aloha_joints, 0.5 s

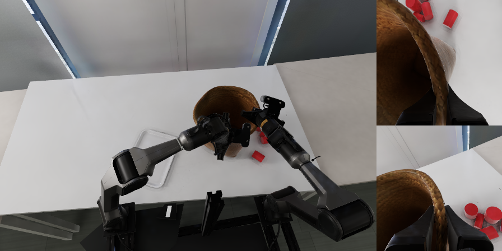R joints 18 59 -36 -40 20 67, 318 -261 237, 84 0 -54, -18 -94 -28, 17. L joints -68 109 -104 9 64 34, 215 -129 214, 31 -30 -90, -90 22 -38, 11. Camera -182 21 972, 53 -1 -85, -6 -100 -2
[-1.187, 1.897, -1.809, 0.151, 1.109, 0.589, 0.11, 0.318, 1.032, -0.625, -0.698, 0.350, 1.169, 0.17]

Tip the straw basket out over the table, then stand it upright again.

[-1.185, 1.887, -1.797, 0.149, 1.109, 0.593, 0.00, 0.320, 1.022, -0.602, -0.692, 0.348, 1.205, 0.00]
